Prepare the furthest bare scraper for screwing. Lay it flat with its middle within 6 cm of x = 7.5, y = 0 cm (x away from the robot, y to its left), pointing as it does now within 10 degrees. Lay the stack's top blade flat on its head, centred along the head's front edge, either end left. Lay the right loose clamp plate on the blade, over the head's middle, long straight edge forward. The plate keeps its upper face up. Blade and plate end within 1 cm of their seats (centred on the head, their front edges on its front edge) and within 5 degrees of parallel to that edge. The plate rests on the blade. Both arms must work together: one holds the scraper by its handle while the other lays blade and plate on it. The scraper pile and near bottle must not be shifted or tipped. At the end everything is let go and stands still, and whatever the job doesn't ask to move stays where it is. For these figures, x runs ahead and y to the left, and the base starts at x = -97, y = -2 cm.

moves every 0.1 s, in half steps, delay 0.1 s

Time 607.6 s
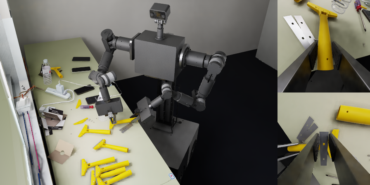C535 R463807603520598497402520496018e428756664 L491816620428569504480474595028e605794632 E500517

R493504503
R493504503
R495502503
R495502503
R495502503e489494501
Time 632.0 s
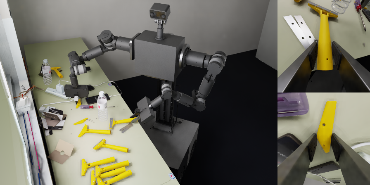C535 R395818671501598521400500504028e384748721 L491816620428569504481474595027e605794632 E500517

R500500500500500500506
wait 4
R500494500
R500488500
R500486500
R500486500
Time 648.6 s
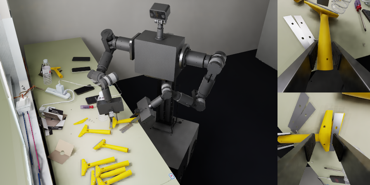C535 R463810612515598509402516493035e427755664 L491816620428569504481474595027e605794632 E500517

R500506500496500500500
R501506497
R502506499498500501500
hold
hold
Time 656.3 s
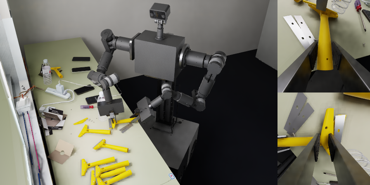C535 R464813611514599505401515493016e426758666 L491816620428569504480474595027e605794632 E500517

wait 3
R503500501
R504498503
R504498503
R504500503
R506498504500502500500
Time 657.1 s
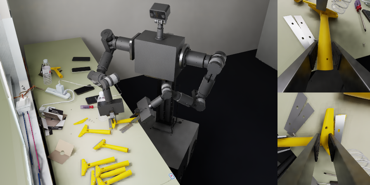C535 R464813612514599505401515493016e426758666 L491816620428569504480474595027e605794632 E500517

R506498504
R504500505
R506500504
R505498502
hold
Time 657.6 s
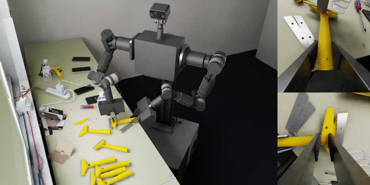C535 R465813612514599505401515494015e427758666 L491816620428569504480474595027e605794632 E500517

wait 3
R503500501504500498500
R505498502506500499500
R506496504507500501500
R505496502507498501514
R504498500
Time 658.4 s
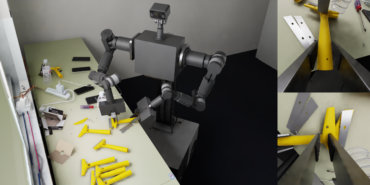C535 R466813613515598510401515495019e428757664 L491816620428569504481474595027e605794632 E500517

R505498502502500499494
R504498505502500499494
R504498503503500501494
R504498503503500501495
R506498504502498499500
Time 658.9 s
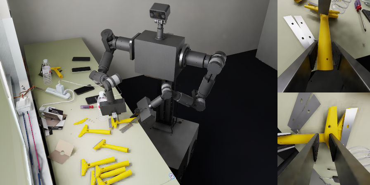C535 R468812614515598512401516494018e430756663 L491816620428569504481474595027e605794632 E500517

R504498503
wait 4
R503500501
R505500502
R504498500
R504498500
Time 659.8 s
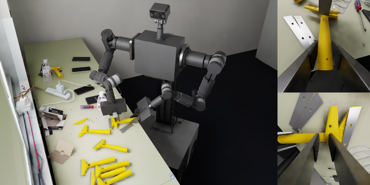C535 R469812614515598513401516494018e431756663 L491816620428569504481474595027e605794632 E500517

R505500502
hold
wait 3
R500496500
R499494498
R497492499
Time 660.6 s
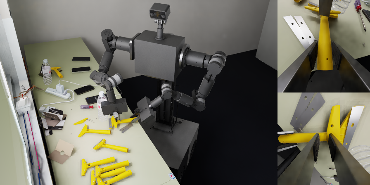C535 R469812615515598513401516494018e431756663 L491816620428569504481474595027e605794632 E500517

R498492501
R500494500
R499494498
R497492499
R497492499
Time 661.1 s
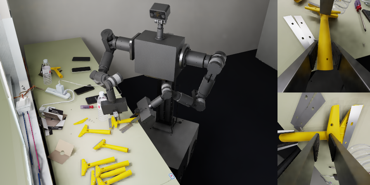C535 R469811615514598514401515494018e431755662 L491816620428569504481474595027e605794632 E500517

R499494498
R500494500
R500496500
hold
hold
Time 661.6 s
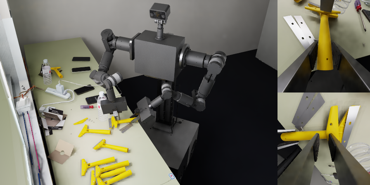C535 R469810615514598514401515494018e431755662 L491816620428569504481474595027e605794632 E500517

hold
R491500491500502500512
R484500481499502498512
R483500479496502497500
R486502485
R485502483497502499500
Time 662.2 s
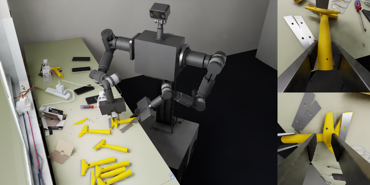C535 R466810612516598513402516495029e430753661 L491816620428569504481474595027e605794632 E500517

R484502481496502497500
R485502483496502497500
R486500485
R490500489497502499500
R491500491
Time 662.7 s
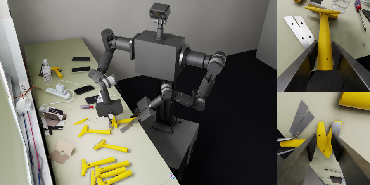C535 R463810608517598510402518496029e429752661 L491816620428569504481474595027e605794632 E500517

R490502489
R490502489499502498500
R491502491
R492502493497502499500
R494500492
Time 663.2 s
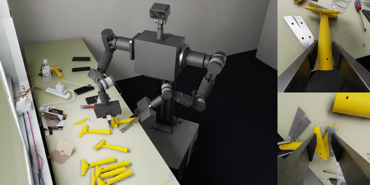C535 R460811605519598508402519497029e428751661 L491816620428569504481474595027e605794632 E500517

R494502492
R496500495
R496500497499500498500
R496502497
R496504497
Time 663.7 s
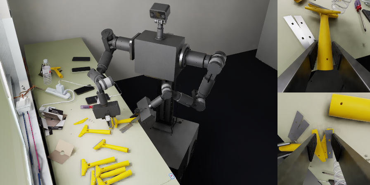C535 R459811604520598507402520497029e427751661 L491816620428569504481474595027e605794632 E500517

R494504496497500499500
R496504495
R496504497
R496502497
R496502497499502498500
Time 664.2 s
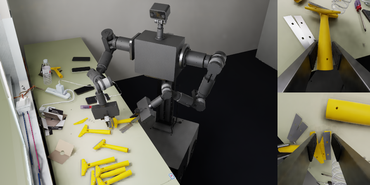C535 R458812603520598506402521497029e427751662 L491816620428569504481474595027e605794632 E500517

R495504498
R496506500
R497504499
R496504497
hold
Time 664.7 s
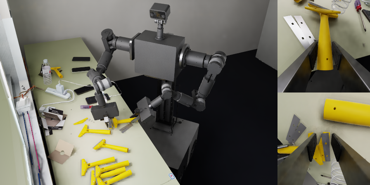C535 R457813602521598506402521498029e426752662 L491816620428569504481474595027e605794632 E500517

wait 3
R498502501
R498504501
R497506499500502500500
R499506498
R500504500
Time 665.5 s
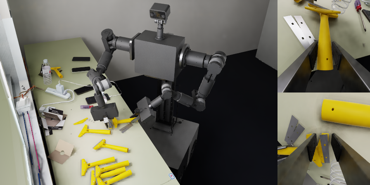C535 R457814602521598505402522499029e426752662 L491816620428569504481474595027e605794632 E500517

R500502500
R500502500
R500504500
hold
R500502500
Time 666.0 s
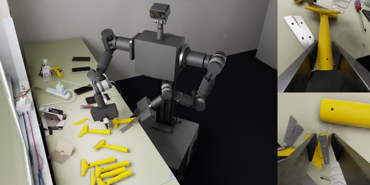C535 R457815602522597505402522499029e426753662 L491816620428569504481474595027e605794632 E500517

R502502499
R502502499
R500502500
R500504500
hold
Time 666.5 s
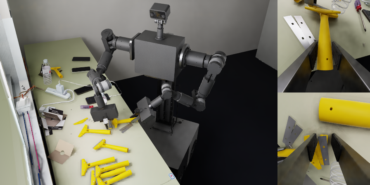C535 R456816602522598505402522499029e427753663 L491816620428569504481474595027e605794632 E500517

hold
hold
hold
R501498502
R504498503500502500500
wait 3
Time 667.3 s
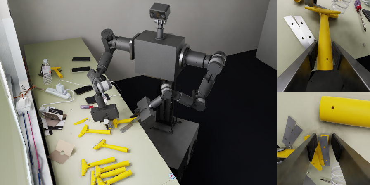C535 R457816602522598505402522500029e427753663 L491816620428569504481474595027e605794632 E500517

hold
R500500500500500500495
R500500500500500500495
R500498500500500500495
R500498500500500500495
R500500500500500500495
R500500500500500500495
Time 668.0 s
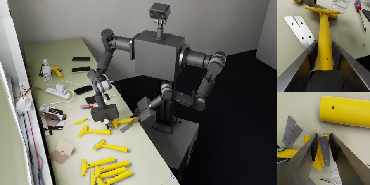C535 R457816602522598505402522500021e427753663 L491816620428569504481474595027e605794632 E500517

hold
hold
hold
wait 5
R500498500500502500500
R500498500502506499500
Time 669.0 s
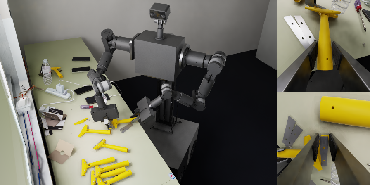C535 R457816602521598505402521500019e427753663 L491816620428569504480474595027e605794632 E500517

hold
hold
hold
hold
R500500500500500500505
R500500500500500500505
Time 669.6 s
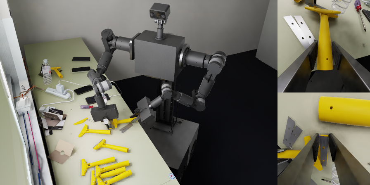C535 R457816602522598505402522502021e427753663 L491816620428569504480474595027e605794632 E500517

hold
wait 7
R498492501
R498484501
R497480499
R496480500
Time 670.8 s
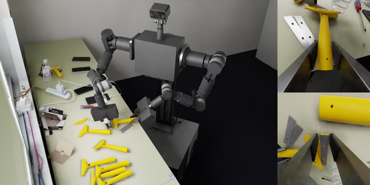C535 R457815602522598505402521502023e426753663 L491816620428569504480474595027e605794632 E500517

R498490501
hold
hold
hold
R506494508502492499513
R511490519504484500513
